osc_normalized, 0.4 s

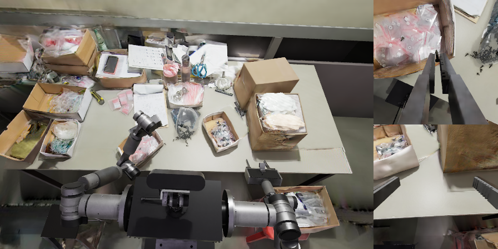R 316 -407 141, 79 -1 -62, -1 -100 0, 92. L 432 189 177, 19 -2 -98, 56 -82 12, 6. Camera -107 -26 1298, 48 1 -88, 5 -100 2

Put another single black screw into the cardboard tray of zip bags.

[0.000, 0.000, 0.000, 0.000, 0.000, 0.000, -1.00, 0.051, 0.152, -0.527, -0.071, 0.000, -0.013, 1.00]
